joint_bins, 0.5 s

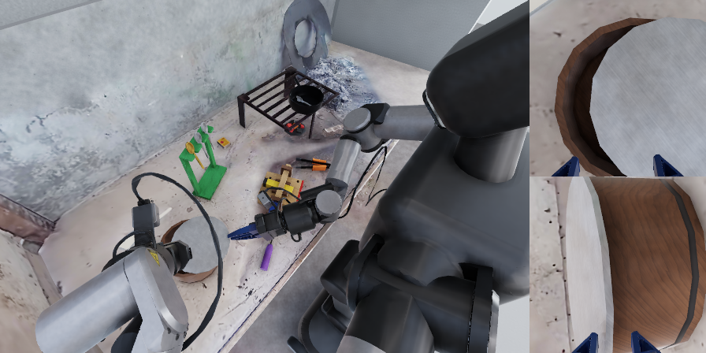R joints -69 -14 95 -98 -152 -53 -86, 339 260 86, 59 76 -28, -12 -26 -96, 18. L joints 26 95 37 -107 -75 -64 -70, 385 406 205, 44 -24 -87, -48 -87 -1, 40. Camera 106 382 750, 38 -43 -82, -74 -67 0

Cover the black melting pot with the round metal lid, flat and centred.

126 135 126 142 128 135 131 24 128 128 128 128 128 128 128 99
